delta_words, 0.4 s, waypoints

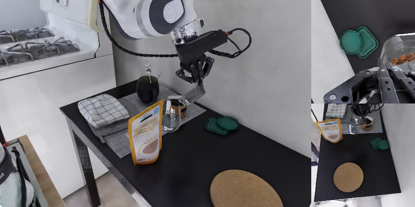R 154 314 612, 37 93 2, -90 36 -25, 3. Camera 509, 1 53 85, 100 -1 0

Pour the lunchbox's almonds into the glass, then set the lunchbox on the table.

R left 37 up 8 away 16 tipnear 10 ccw 4 tipright 19 close 3
